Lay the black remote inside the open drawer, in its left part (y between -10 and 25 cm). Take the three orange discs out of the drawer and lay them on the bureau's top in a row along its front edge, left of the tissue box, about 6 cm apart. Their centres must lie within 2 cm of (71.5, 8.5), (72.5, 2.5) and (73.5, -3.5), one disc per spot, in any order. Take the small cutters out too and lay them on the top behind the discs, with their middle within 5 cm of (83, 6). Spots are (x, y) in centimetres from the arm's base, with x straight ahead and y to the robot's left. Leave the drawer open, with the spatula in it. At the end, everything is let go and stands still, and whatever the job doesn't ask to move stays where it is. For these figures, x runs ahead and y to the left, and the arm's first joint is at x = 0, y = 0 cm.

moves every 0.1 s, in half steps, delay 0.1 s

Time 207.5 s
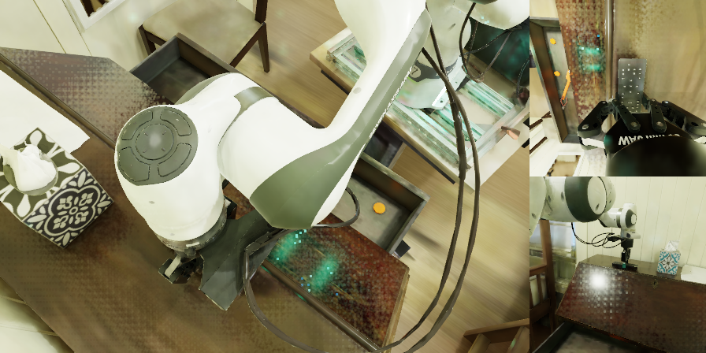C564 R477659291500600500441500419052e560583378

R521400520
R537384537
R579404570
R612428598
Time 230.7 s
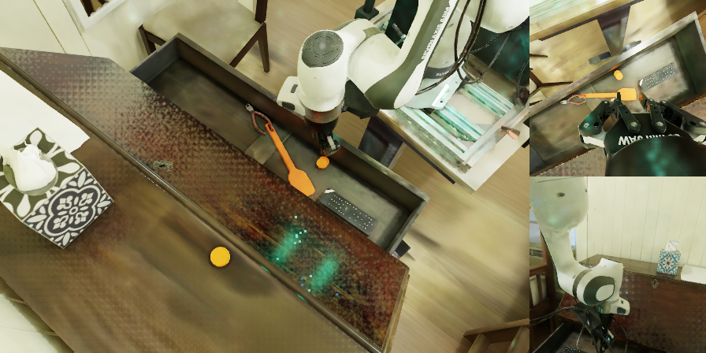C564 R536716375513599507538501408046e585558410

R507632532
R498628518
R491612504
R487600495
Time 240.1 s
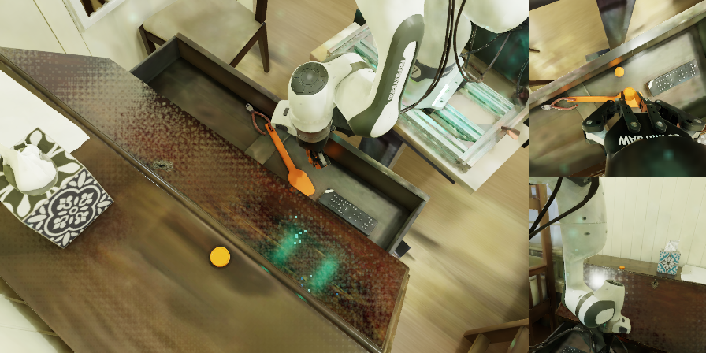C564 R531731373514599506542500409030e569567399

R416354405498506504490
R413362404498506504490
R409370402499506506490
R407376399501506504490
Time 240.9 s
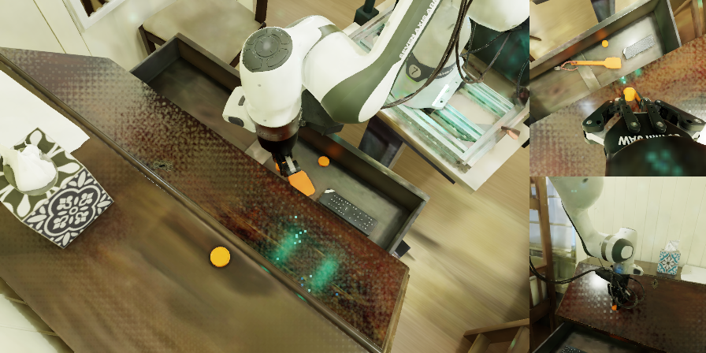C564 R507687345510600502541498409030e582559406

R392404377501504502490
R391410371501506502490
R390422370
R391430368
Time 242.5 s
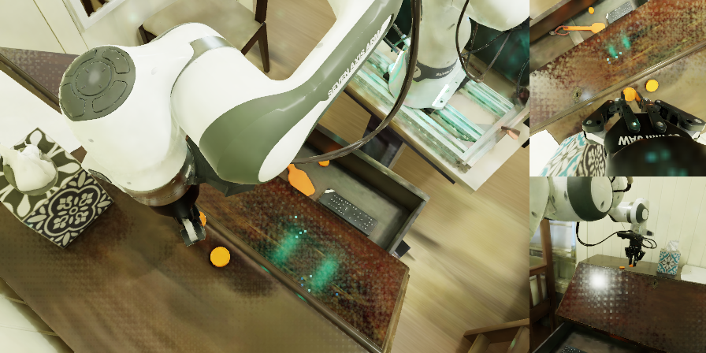C564 R471655303507600502541499409030e557583381

R489540476
R489536476496506501490
R488534475496506501490
R488530475497504502490
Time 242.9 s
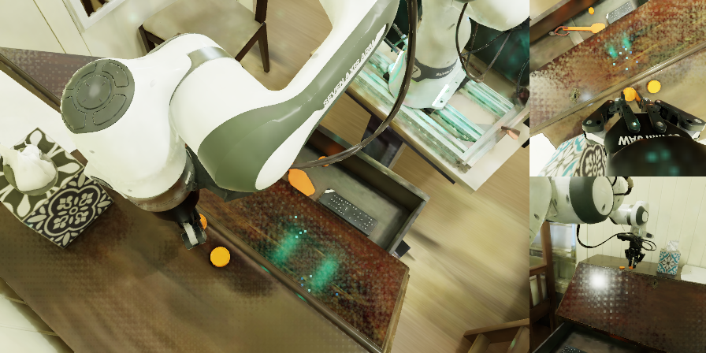C564 R471657303508600503541499409030e556585380

R488530475497504502490
R488528475497504502490
R488528475497504502490
R488528475497504502490
R487526477497504502490
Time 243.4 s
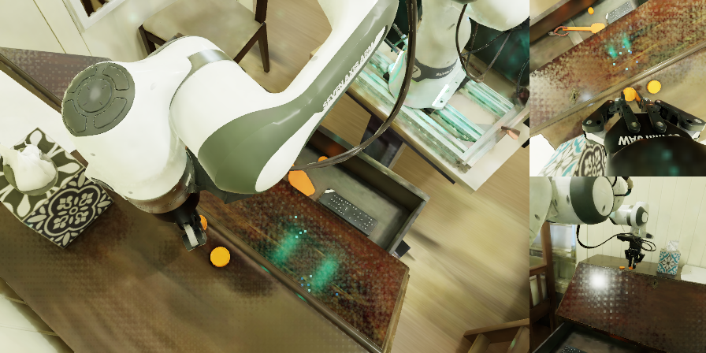C564 R471658303508600503541499409030e556585380

R489518483
R492508491
R493500497
hold
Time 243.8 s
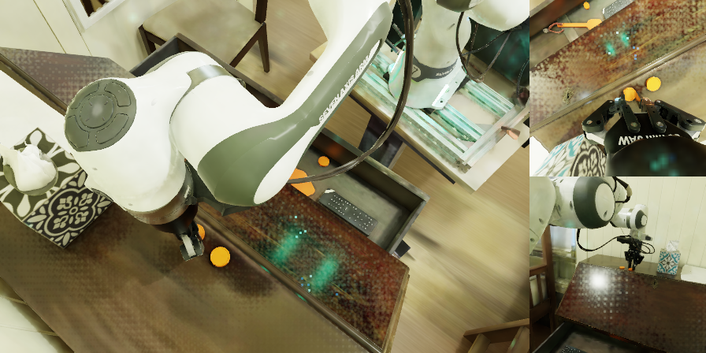C564 R470661300507600502540499408030e555587379

hold
hold
hold
hold
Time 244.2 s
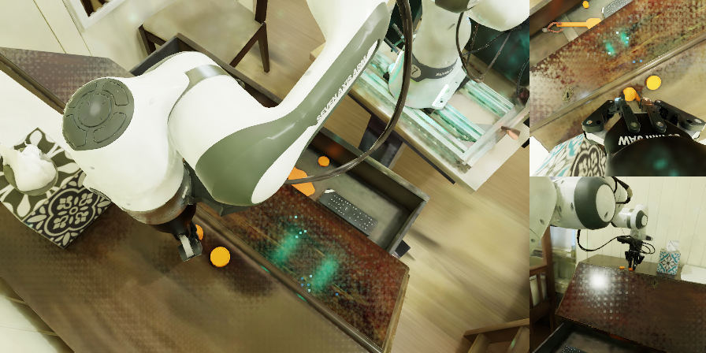C564 R469661300507600501539498408030e555587379

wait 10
R503500501500500500514
R503500501500500500514
R503498501500500500514
R503498501500500500507
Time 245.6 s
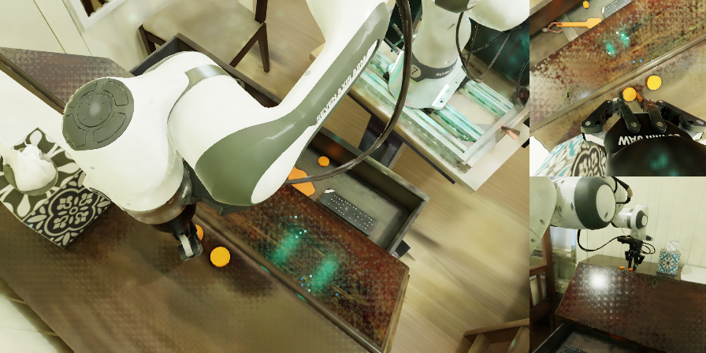C564 R469661300507600502539499408040e555587379

R501486502
R501478502
R509456513
R519436524
R545438556
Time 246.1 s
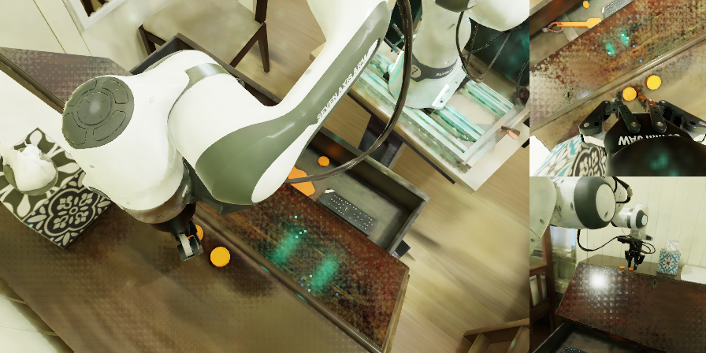C564 R469660300507600501539498408044e555586380

R572448589
R602482622502496496500
R620510641502492496500
R633542654502486496500
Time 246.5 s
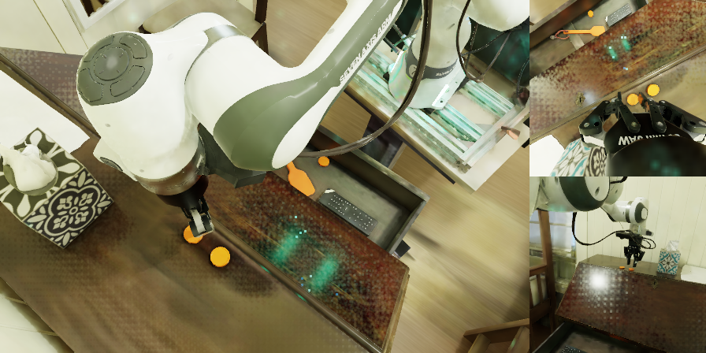C564 R475654308507600501539499408044e562577386

R642564660504482495500
R646586662503478493500
R641594658503476493500
R631594650502474496500
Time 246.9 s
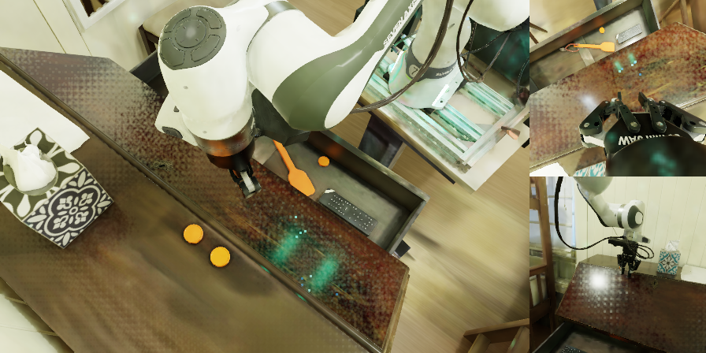C564 R492663327510599505546500411044e575564399

R623590641501472497500
R617590633501470497500
R611592628501470497500
R602598622501470497500
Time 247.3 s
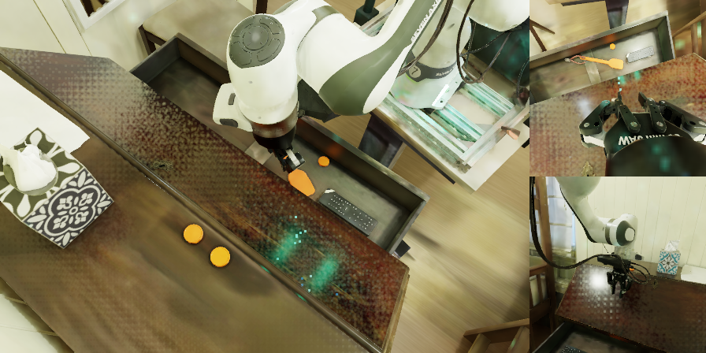C564 R510679346512599510558501418044e584558408

R596602616499472498500
R590610611499472498500
R586614606499472498500
R578622597499474498500
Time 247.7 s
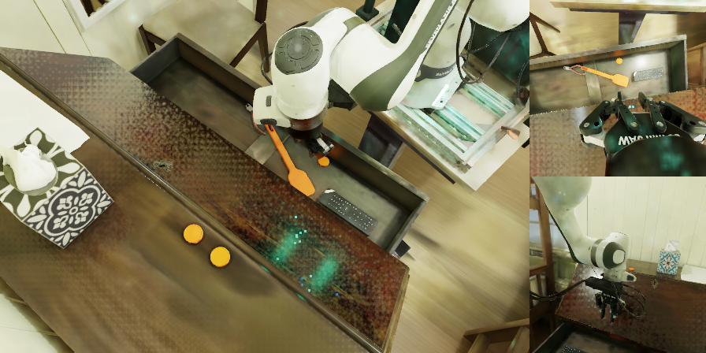C564 R525696363513598514569501427044e589557412

R571628590501478497500
R557634577501482497500
R544640569501484497500
R530640555501488497500
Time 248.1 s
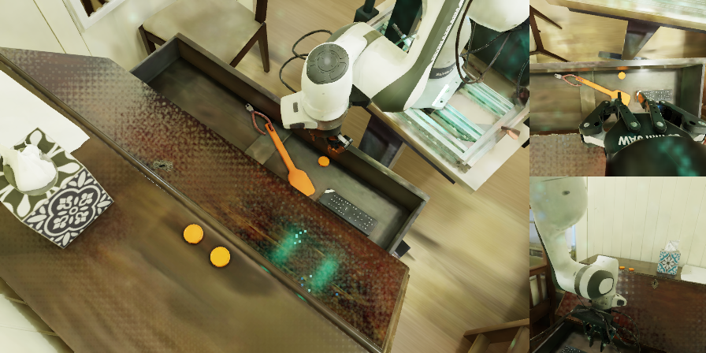C564 R537715375513598516576501435044e585558410

R518636544501492497500
R505626533
R496616527
R489600522
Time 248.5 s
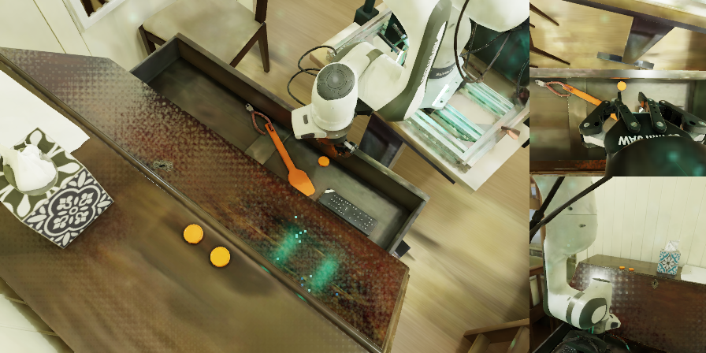C564 R544733381513598517579500439044e572565399

R482588517
R476568511
R474554508
R471536507
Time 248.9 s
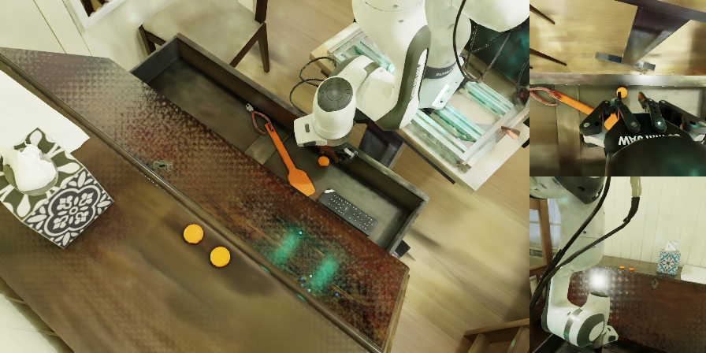C564 R546744383514598517579499439044e563573391

R470522506
R470512506
R472508505
R472506505
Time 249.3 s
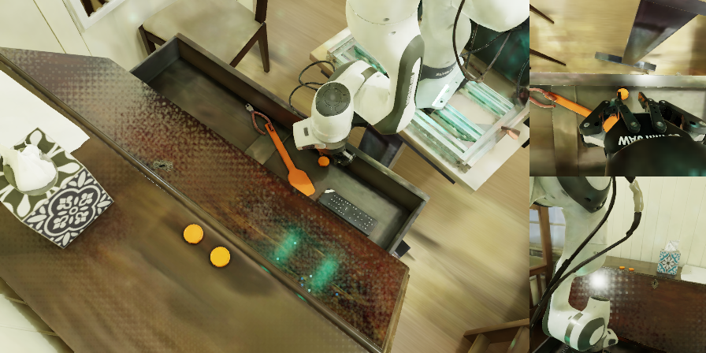C564 R546747384514598517579499439044e560576389

R476506504
R485506503
R494504502
hold
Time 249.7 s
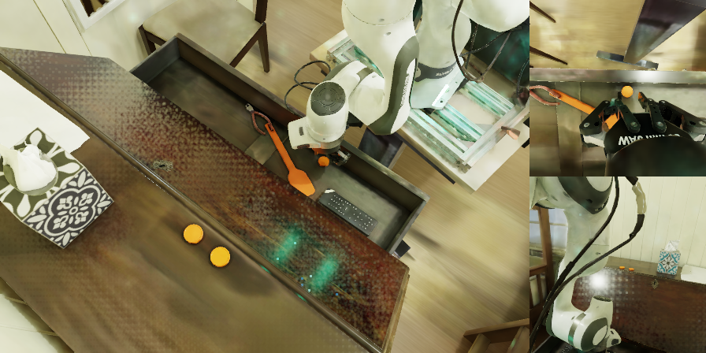C564 R543748384513598517579500439044e559577389

hold
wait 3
R503504501
R502512503
R503522505
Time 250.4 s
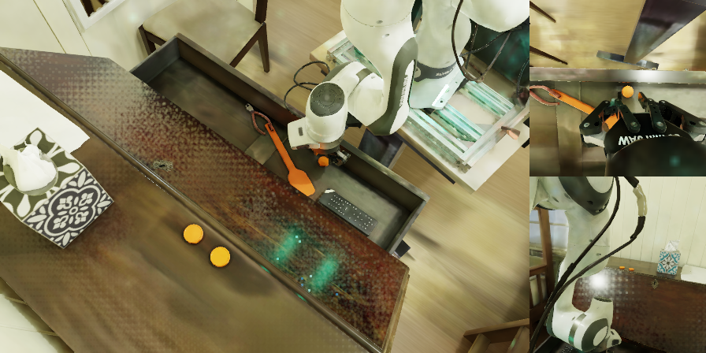C564 R542748384513598517579500439044e559577388

R506532508
R506536508
R503536508
R502532506
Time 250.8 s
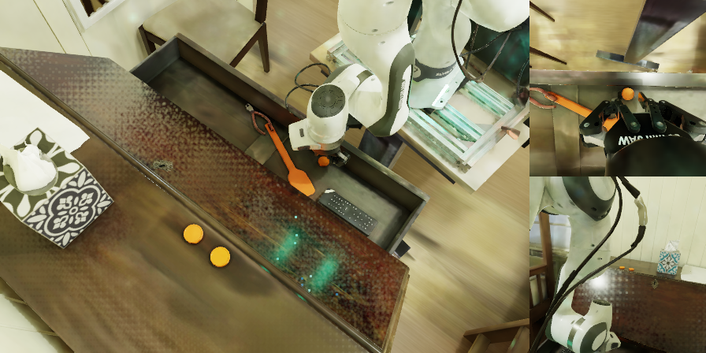C564 R543752385513598517579500439044e557580387

R501526504
R499520503
R498516501
R498512501
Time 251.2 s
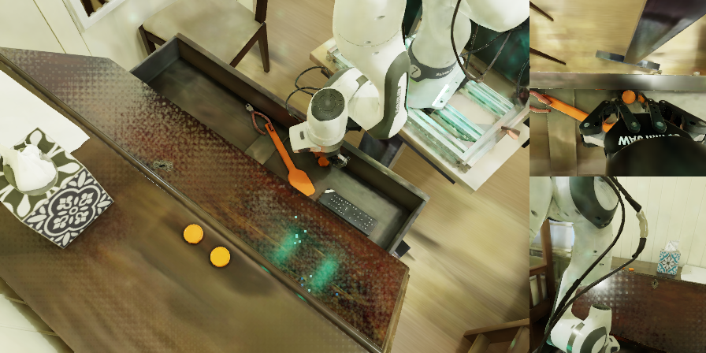C564 R544755386513598517579500439044e554583384

R498508501
R498504501
hold
hold
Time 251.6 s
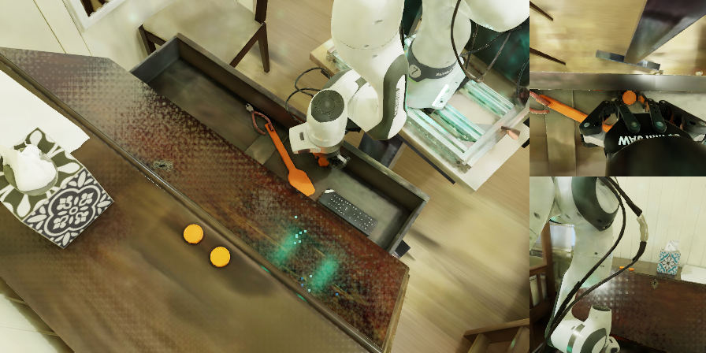C564 R544756386513598517579500439044e553585384

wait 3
R500502500500500500460
R500502500500500500460
R500502500500500500460
R500500500500500500470
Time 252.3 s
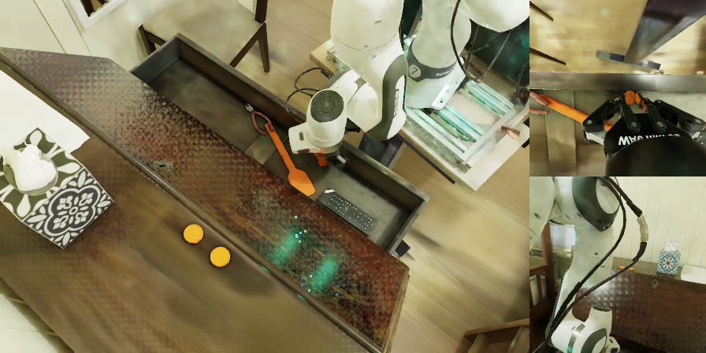C564 R544756386513598517579500439030e553585384

R500500500500500500470
R500500500500500500470
R498490497
R497480495
R487456487
R477432477
R463398463
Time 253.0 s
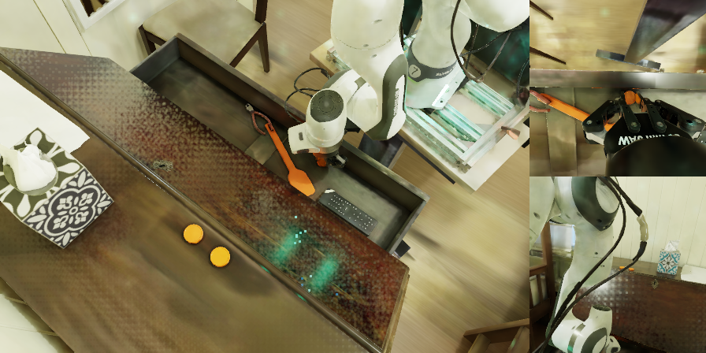C564 R543755385512598517579500439030e554583385

R452374450
R437350436499500498490
R429336425
R423332419497502499490
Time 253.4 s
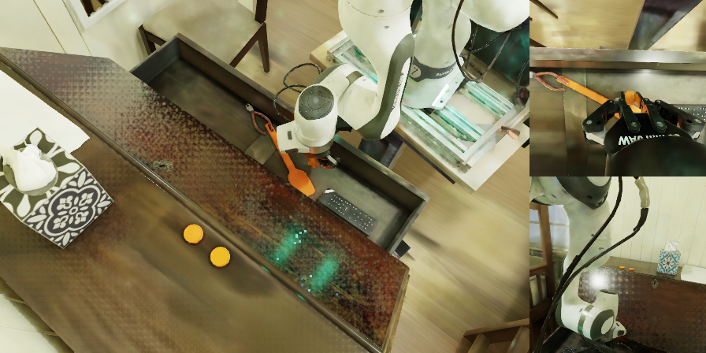C564 R533742378511598516579501439030e562574391

R424332416
R424338414497502499490
R425344411496502498490
R425350408494502499490
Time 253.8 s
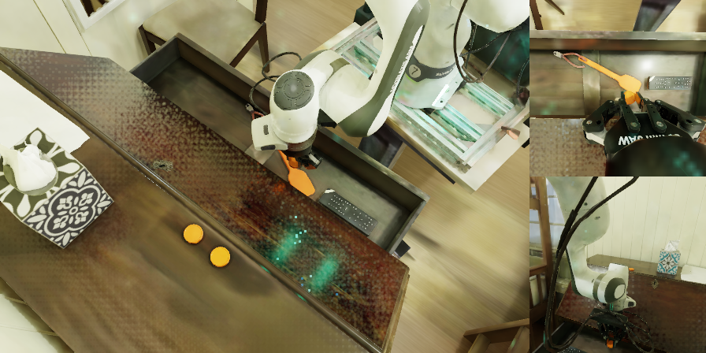C564 R518720366508599515579503438030e572565400

R424354406
R425358404496500498490
R424360399496500498490
R424364395493500497490
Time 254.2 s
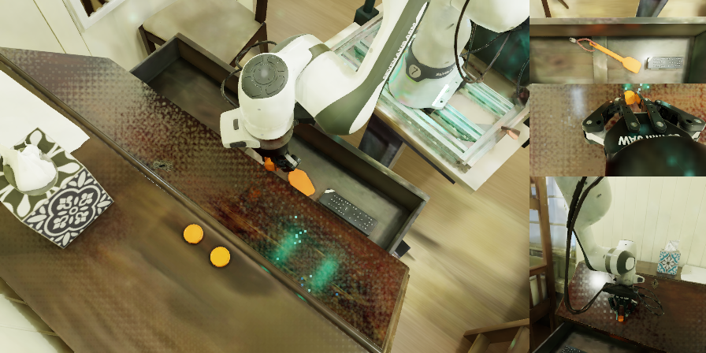C564 R503699353505599513578504438030e576562403

R423366393493500497490
R420372390495500496490
R417378385497500495490
R417388382496500493490
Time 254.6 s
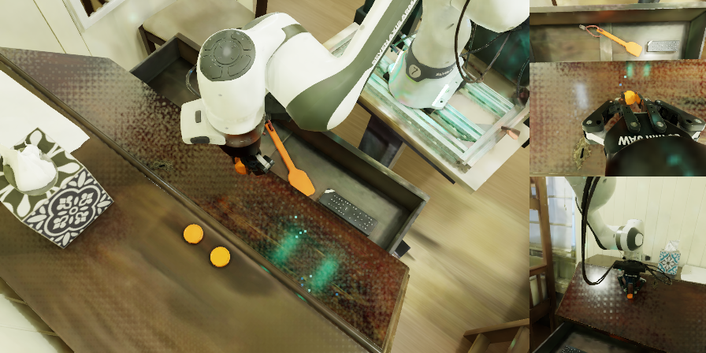C564 R488679341501600510577506437030e574563401

R419396381497500492490
R425410386497498492490
R432418389499498491490
R441434395498498489490
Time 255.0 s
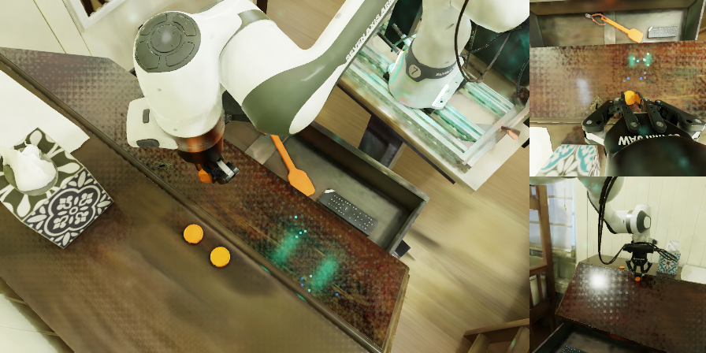C564 R473663329499600509576506436030e567569395

R449444399498498489490
R458462410498496489490
R467474419499496491490
R481492429499496491490
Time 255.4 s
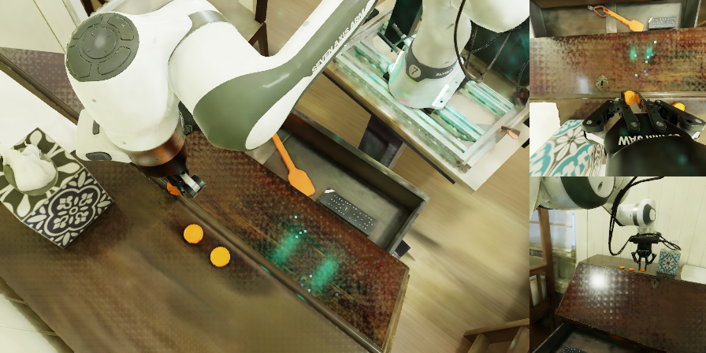C564 R462656320500600509576506435030e558579388

R491504436497496492490
R503514447497496492490
R514520457496496491490
R524514464496496491490
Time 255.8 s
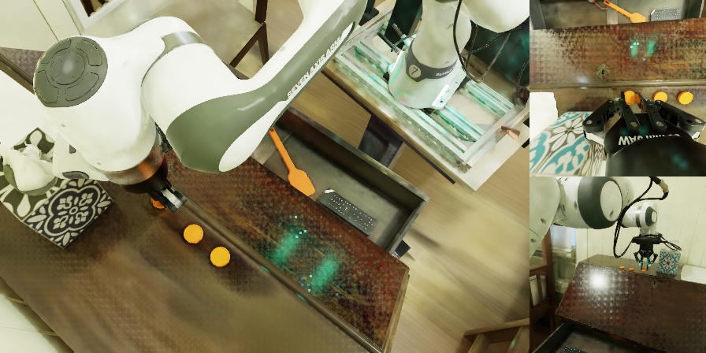C564 R456658315500600509576506435030e552587383

R529508468496496491490
R530502473497496492490
R530502473497496492490
R530500473497496492490
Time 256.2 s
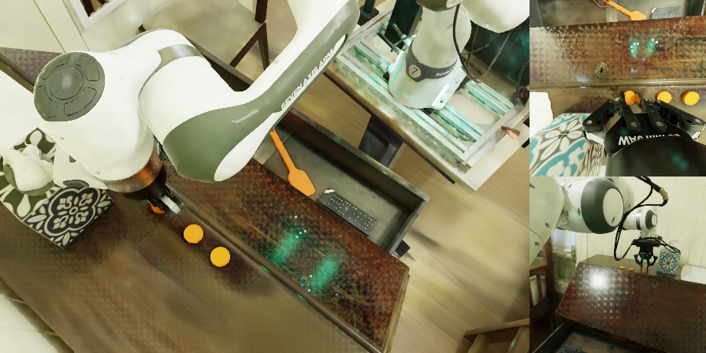C564 R456661314500600509576506435030e551589382

R530500473497496492490
R530500473497496492490
R530500473497496492490
R531500474497496492490
R529500475497496492490
R524500481498498494490
R515500490
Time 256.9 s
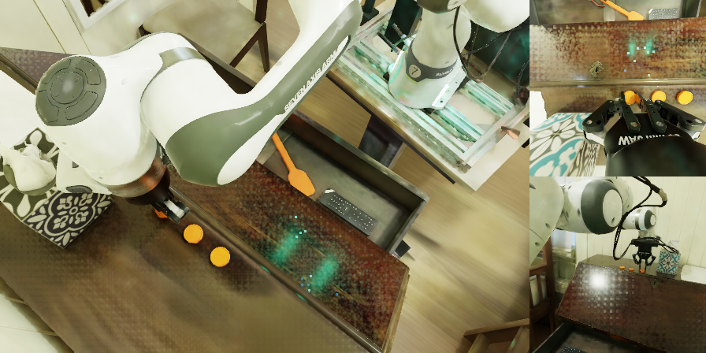C564 R458661311502600508577503436030e551590381

R506500498
hold
R501500504
R499500506
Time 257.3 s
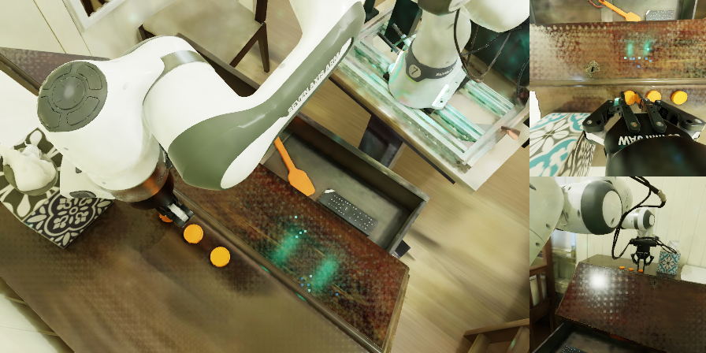C564 R460661310504600508577502437030e551590381

R498500504
R498500504
R498500504
R498500504
R498500504
R499500503
R499500503
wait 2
R499500503500500500514
R499498503500500500514
R501498502500500500514
R500496500501498502507
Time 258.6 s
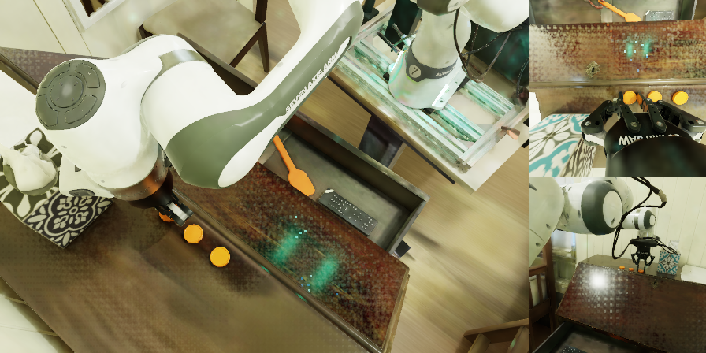C564 R459661311504600508577502436040e551590381

R502482496
R501470494
R502442503
R502418511
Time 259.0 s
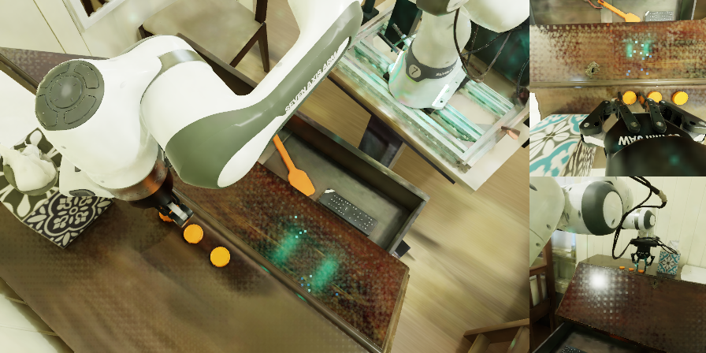C564 R460661311504600508577502436044e551590381

R516428552
R527448593
R543496638502490499500
R556536668502482499500
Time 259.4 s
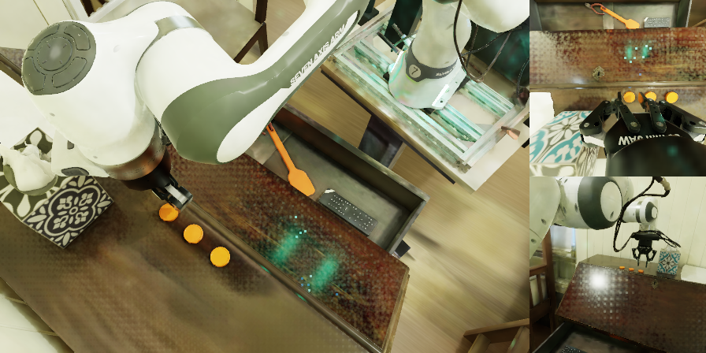C564 R460653316505600508577501437044e553585384

R565570678503472498500
R576592683503464498500
R583608678505458497500
R581612672503452498500
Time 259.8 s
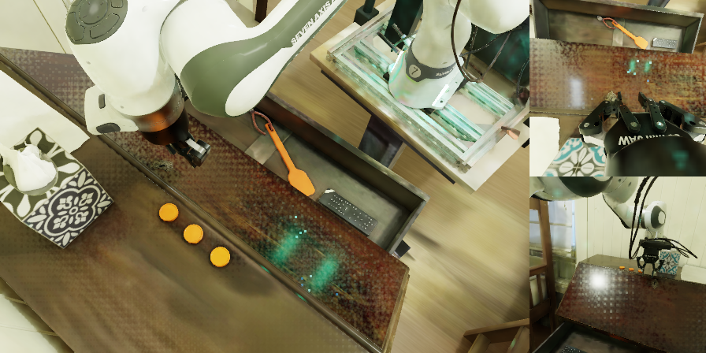C564 R465662339508599510585499447044e560573395

R576610666503448498500
R570608660502446499500
R566610654502444499500
R561610650502444499500
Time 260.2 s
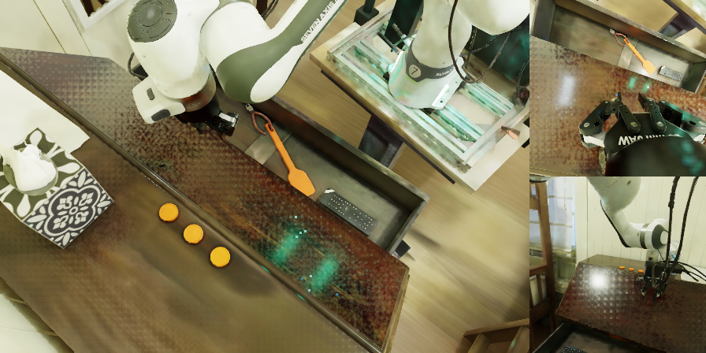C564 R475681363510598515595495469044e566567403

R556614643502444499500
R553614638502446499500
R549618633502448499500
R544622629502452499500
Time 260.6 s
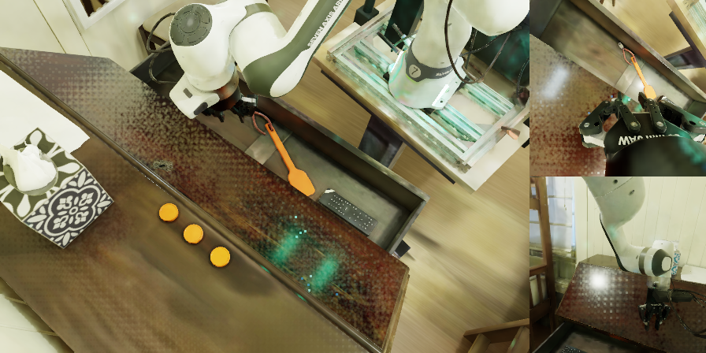C564 R483699384510598520599491495044e566565407

R538628619501458502500
R532634611501462502500
R525632594499472503500
R518626580498478501500
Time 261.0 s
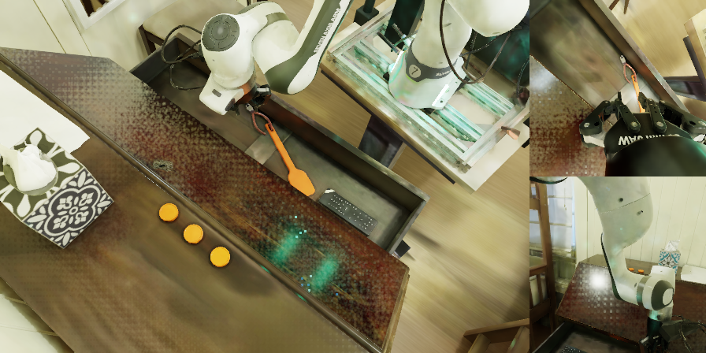C564 R490718403508597523598488515044e561568409

R510614561498486504500
R501604548498492504500
R496588534497494507500
R492576524497496507500
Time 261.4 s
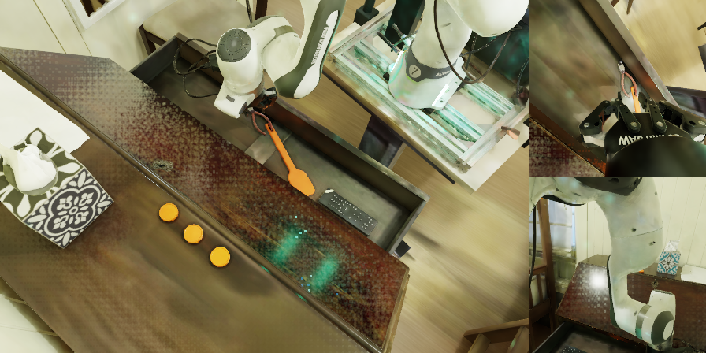C564 R494736413509597524597487520044e551575408

R485556517497496507500
R482542512499496506500
R477524509500496507500
R476512504498496508500
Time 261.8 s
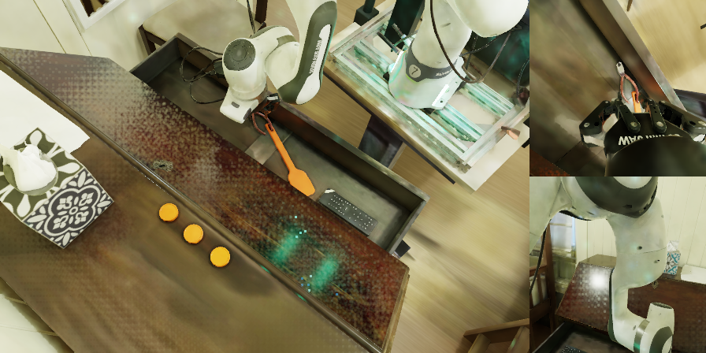C564 R496745415509597523597486521044e545581407

R475504502498498508500
R479500502498498508500
R479498502499498506500
R479498502499498506500
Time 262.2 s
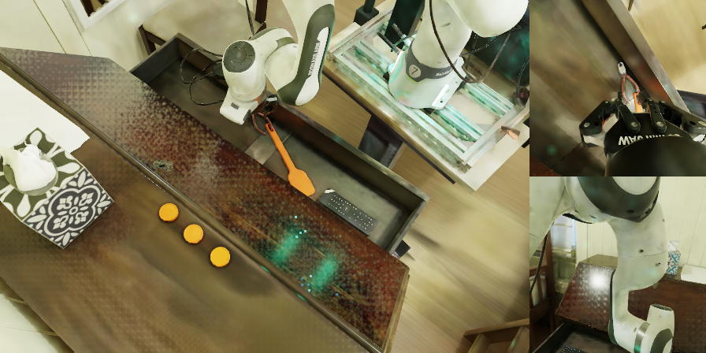C564 R495746416508597523597487521044e544582407

R484498501
R489500502
R496502501
hold
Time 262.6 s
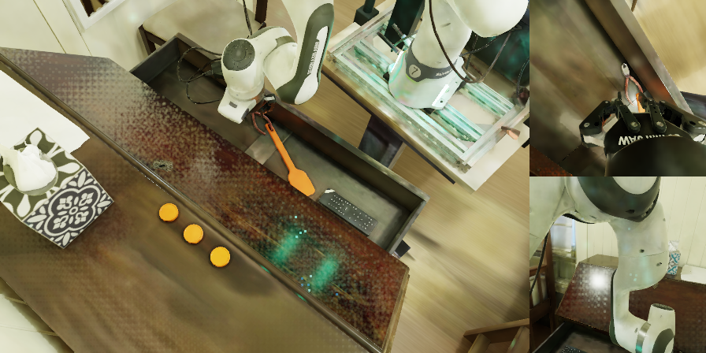C564 R493745416506597523597489522044e544582407

hold
hold
hold
hold
R500508500500502500484
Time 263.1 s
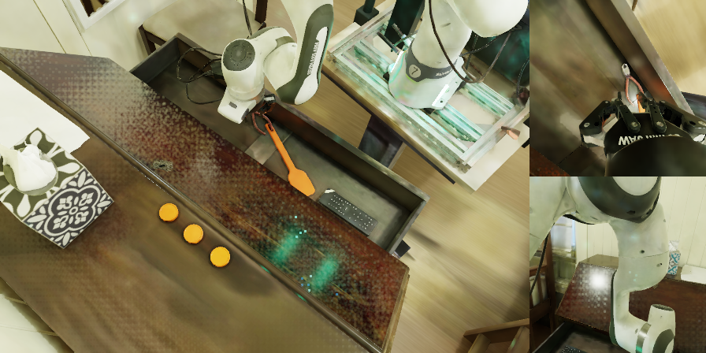C564 R492746416506597523597489522044e544583407

R498516501500504500484
R499528503500506500488
R498536504500508500500
R499540506498508501500
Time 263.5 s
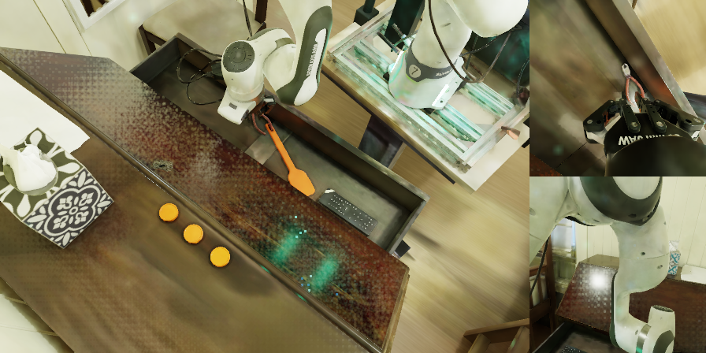C564 R492747416506597523597489521028e543584406

R497540507498506501500
R498534504
R498528504
R498520501
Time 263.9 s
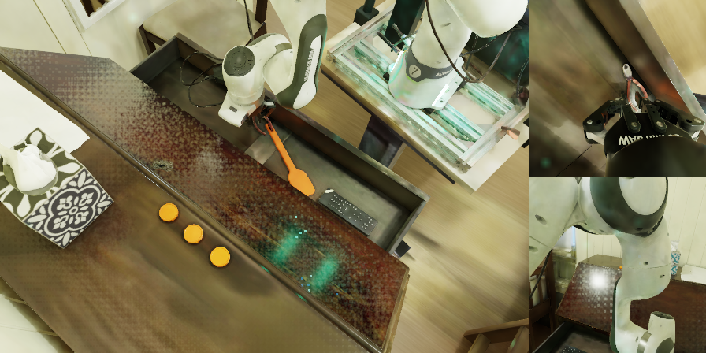C564 R493753417506597523597489520028e539588406

R498516501
R499510498
R499506498
hold
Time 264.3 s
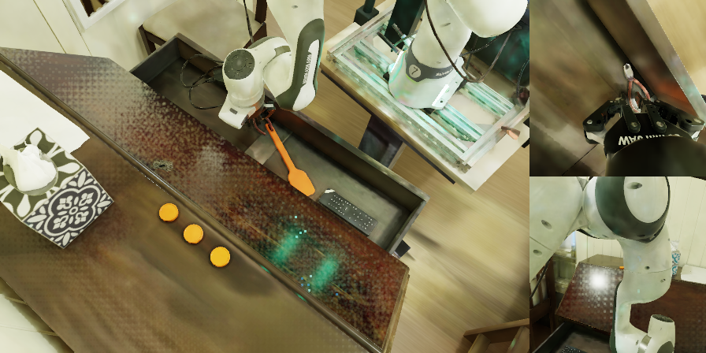C564 R492755418506597523597489520028e538590406

hold
hold
hold
R500500500500502500472
